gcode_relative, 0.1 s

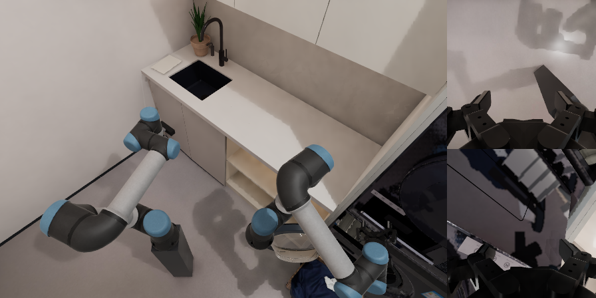R -40 -724 1046, 86 -46 -21, 26 76 -60, 85. L 326 255 1067, -2 2 -100, -66 -75 0, 85. Camera -414 -53 2114, 59 -1 -81, -1 -100 0

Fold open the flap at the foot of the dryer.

T1 G91 G1 X-3.4 Y3.6 Z-3.4 A0.1 B0.1 C-0.6 S84.9
